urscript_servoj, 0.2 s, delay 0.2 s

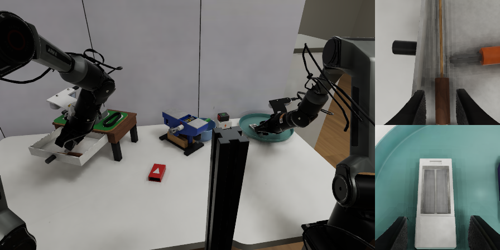R joints -17 124 -57 -44 -28 23, 477 -377 32, 74 11 -67, 15 -99 0, 45. L joints -20 107 -65 38 61 -111, 351 298 137, 19 51 -84, 93 -36 -1, 23. Camera -224 70 498, 85 -16 -50, -18 -98 0
servoj([-0.2935, 2.1605, -0.9917, -0.7666, -0.4806, 0.4009]) # right
rq_move(139) # right
servoj([-0.3456, 1.8753, -1.1398, 0.6696, 1.0727, -1.9451]) # left
rq_move(197) # left

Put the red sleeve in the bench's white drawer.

servoj([-0.2824, 2.1906, -1.0119, -0.7388, -0.4658, 0.3799]) # right
servoj([-0.3561, 1.8241, -1.1865, 0.6252, 1.1412, -1.8783]) # left
rq_move(196) # left
